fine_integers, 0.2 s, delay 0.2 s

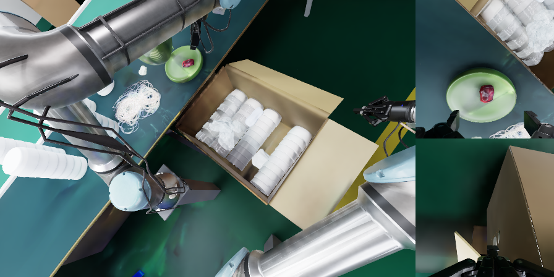R 754 -143 -164, -11 75 -65, -99 -15 0, 0. L 563 506 148, -33 37 -87, -75 -66 0, 88. Camera 263 -49 698, 3 40 -92, 60 -74 -31
75397,-14333,-16449,-18544,15970,8444,0,56251,50612,14814,-25921,11751,6958,8760

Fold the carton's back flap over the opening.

71210,-11125,-24369,-18278,16027,8479,1,56261,50604,14816,-25925,11750,6954,8760
